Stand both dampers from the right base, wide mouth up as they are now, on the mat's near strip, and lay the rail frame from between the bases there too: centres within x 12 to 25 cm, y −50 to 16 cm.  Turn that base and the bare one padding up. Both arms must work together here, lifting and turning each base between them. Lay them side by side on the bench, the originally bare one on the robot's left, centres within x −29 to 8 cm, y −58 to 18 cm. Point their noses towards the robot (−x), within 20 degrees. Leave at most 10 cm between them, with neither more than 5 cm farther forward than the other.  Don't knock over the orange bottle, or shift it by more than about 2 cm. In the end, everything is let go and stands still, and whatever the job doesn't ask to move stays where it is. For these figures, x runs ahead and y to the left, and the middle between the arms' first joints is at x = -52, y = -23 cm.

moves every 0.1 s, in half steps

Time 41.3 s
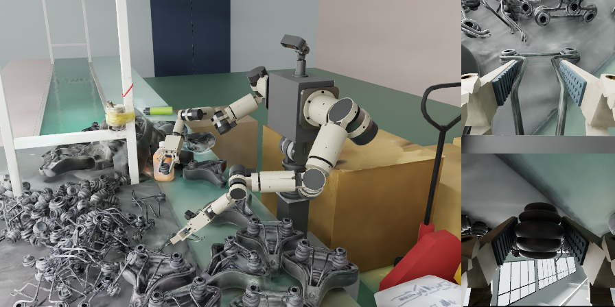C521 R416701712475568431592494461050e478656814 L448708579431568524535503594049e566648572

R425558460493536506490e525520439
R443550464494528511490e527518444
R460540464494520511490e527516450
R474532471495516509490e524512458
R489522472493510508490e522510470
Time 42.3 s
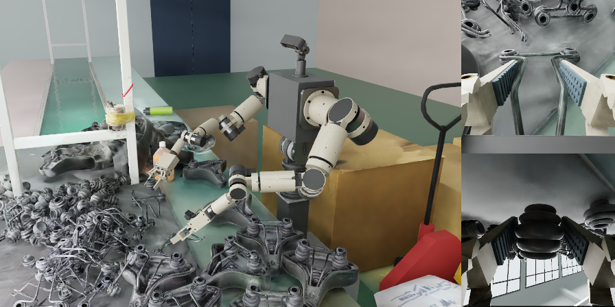C521 R402714700452559435580500440050e487661797 L448708579431568524535503594049e566649572

hold
hold
R500506500 L496510500
R500510500 L492522504
R500512500 L492524505
R500508500 L495516502
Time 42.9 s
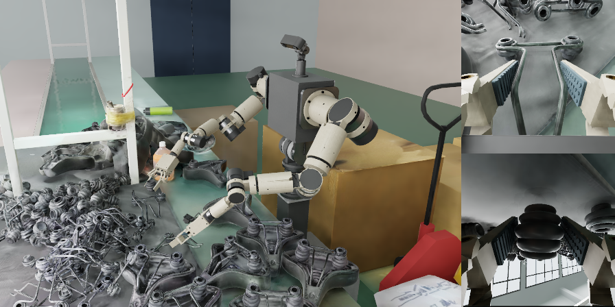C521 R402715700452559435580500440050e487661797 L447712579431568524535503594049e565649574

R502506501 L493518502
R500508500 L490524503
R500508500 L492524505
R500504500 L494514504
R500508500 L497508503
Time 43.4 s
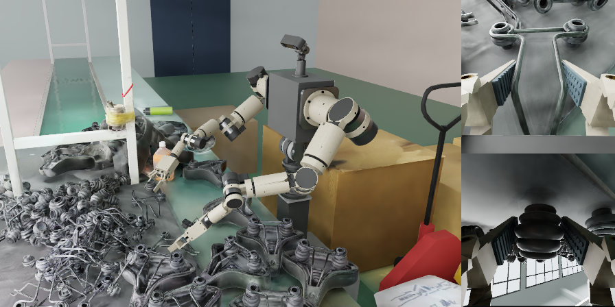C521 R402717700452559435580500440050e488661796 L445717580431568524535503594049e561649577

R500510500 L496510500
R500506500499502502517 L497506501500500500519
R500502500499500502517 L499500502500500500519
R503502499500500500514 L500500500500500500516
hold
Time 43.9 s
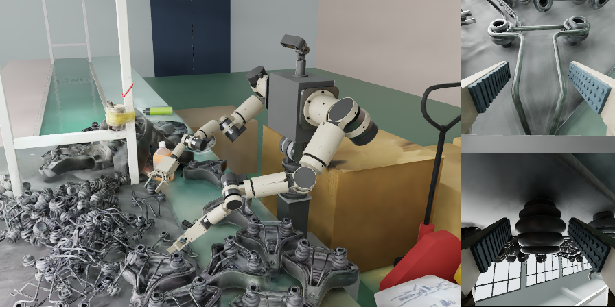C521 R402718700451558435580500440066e488662795 L445718580431568524535503594067e560649578

hold
hold
hold
R505464508 L505480498
R511426517 L508460496
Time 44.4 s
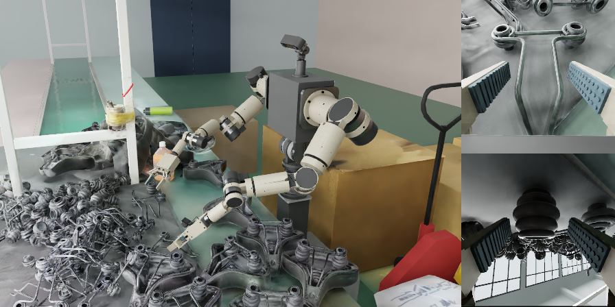C521 R403715700451558435580500440066e488662798 L445716580431568524535503594067e561649577

R529436530507492494500 L510458495
R549452535514484490500 L510458497
R551450536516482491506 L505458498500500500505
R552450532514480490506 L501456498500500500505
R548452537514482490508 L501454498498500499508
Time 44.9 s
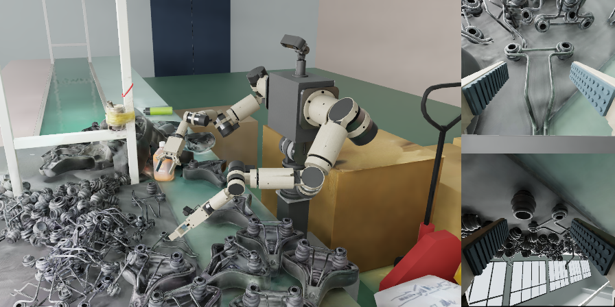C521 R418699711468571438589499454071e480658811 L447703579431569524535503594071e565646571

R548450537514482490505e481478510 L500454500500500500506
R525470518508490496500e494492500 L497474501
R501488498 L498494499
hold
hold
R511504517501496498500e501506513
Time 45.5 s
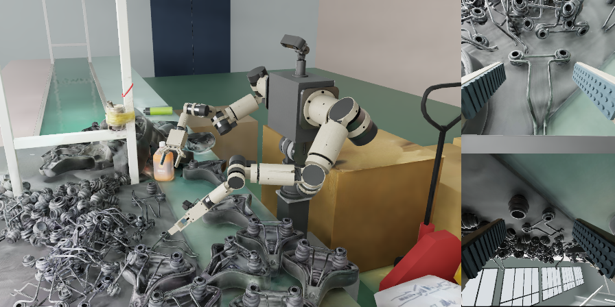C521 R423694715475575439592499460074e478656814 L447698579431569524535503594075e565644570

R538510559505486493500e507518545
R569512607507472492500e515528580
R589504635508462496500e525532605
R594496645508460503500e531526607
R582492630509464505500e532518593
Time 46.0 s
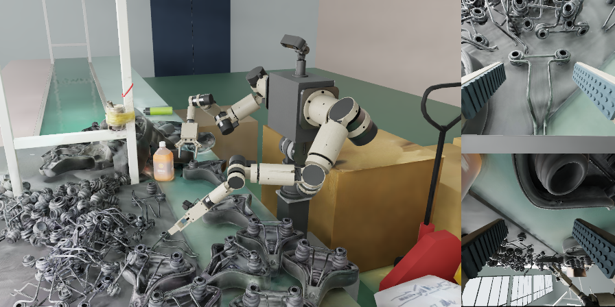C521 R445695746496580441600498491074e483662834 L447698579431569524535503594075e565644570

R551496583507476505500e520506554
R515498529501492503500e509502522
R500500504
hold
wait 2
R501512498
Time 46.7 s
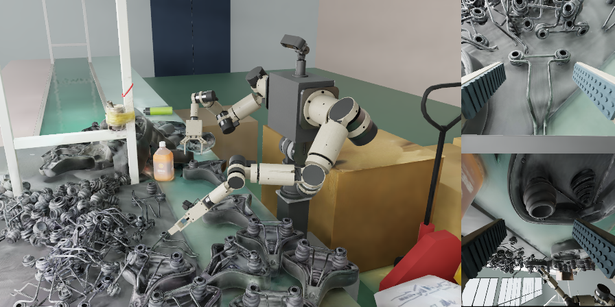C521 R449695753499581442600500498074e486663841 L447698579431569524535503594075e565644570

R501524496
R504526495
R504526495
R504526495
R504526495
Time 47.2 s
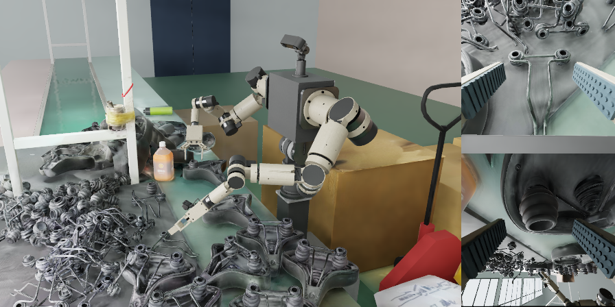C521 R450701752499581442600500498074e488666841 L447698579431569524535503594075e565644570

R501526496
R501528496
R501528496
R501526496
R501518496
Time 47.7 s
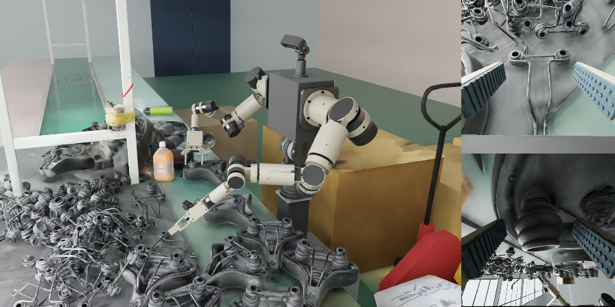C521 R450709751499581442600500498074e491668841 L447698579431569524535503594075e565644570

R501512498
R501506498500500500460
R501502498500500500460
R500502500500500500460
R502500501500500500460
